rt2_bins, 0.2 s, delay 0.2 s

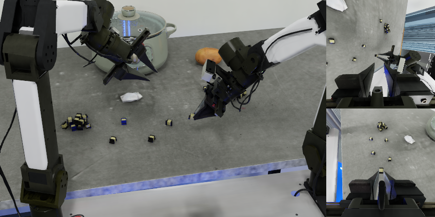R 262 -79 64, 20 64 -74, 95 -32 -2, 12. L 294 38 177, 3 -74 -67, 2 -67 74, 26. Camera -756 208 748, 83 -16 -53, -19 -98 0

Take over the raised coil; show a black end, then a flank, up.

0 134 135 140 144 125 137 255 128 128 128 128 128 128 180
